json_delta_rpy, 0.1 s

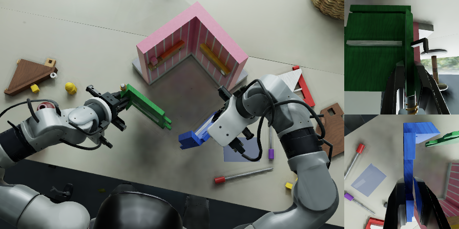R 277 -92 162, -17 38 -91, 54 81 24, 10. L 301 125 135, 63 -32 -71, 46 89 0, 10. Camera 77 -32 936, 25 5 -97, 20 -98 0

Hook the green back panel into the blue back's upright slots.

{"right": {"position": {"x": -3.0, "y": 9.0, "z": 0.1}, "rotation": {"roll": -2.7, "pitch": 0.2, "yaw": 1.2}, "grip": 0.00}, "left": {"grip": 0.00}}
